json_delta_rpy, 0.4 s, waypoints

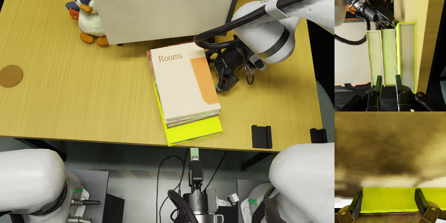R 406 -116 13, -28 60 -75, -90 -43 -1, 91. L 136 -79 64, 100 7 0, 0 0 -100, 29. Camera -38 -10 863, 35 2 -94, 6 -100 0

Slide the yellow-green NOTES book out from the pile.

{"right": {"position": {"x": -26.5, "y": -2.1, "z": -0.2}, "rotation": {"roll": -0.1, "pitch": 0.5, "yaw": -0.4}}, "left": {"position": {"x": -40.9, "y": 31.1, "z": -20.0}, "rotation": {"roll": 0.0, "pitch": 0.3, "yaw": 0.1}, "grip": 0.60}}
